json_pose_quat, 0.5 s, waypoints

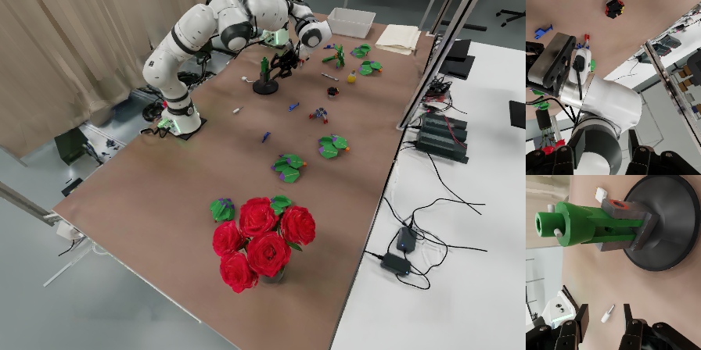R 266 -91 143, -66 -39 -64, 59 27 -76, 42. L 306 112 398, 78 -47 -40, 61 69 38, 49. Camera 859 -1159 866, -32 51 -80, 86 50 -3
{"right": {"position": [0.266, -0.091, 0.143], "rotation": [0.196, -0.476, -0.772, 0.374], "gripper": 0.042}, "left": {"position": [0.306, 0.112, 0.398], "rotation": [0.546, 0.392, 0.740, -0.031], "gripper": 0.049}}

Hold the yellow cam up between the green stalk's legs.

{"right": {"position": [0.266, -0.091, 0.142]}, "left": {"position": [0.200, 0.118, 0.268], "rotation": [0.407, 0.579, 0.692, -0.141], "gripper": 0.072}}
